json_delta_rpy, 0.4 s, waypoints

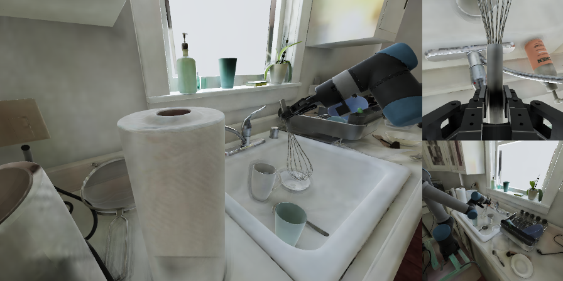R 534 56 373, 76 29 -59, -18 95 23, 18. Camera 210 612 521, 76 -53 -38, -58 -82 -2

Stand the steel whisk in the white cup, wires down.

{"arm": {"position": {"x": 21.8, "y": 10.5, "z": 7.7}, "rotation": {"roll": -2.4, "pitch": -14.8, "yaw": 10.8}, "grip": 0.01}}
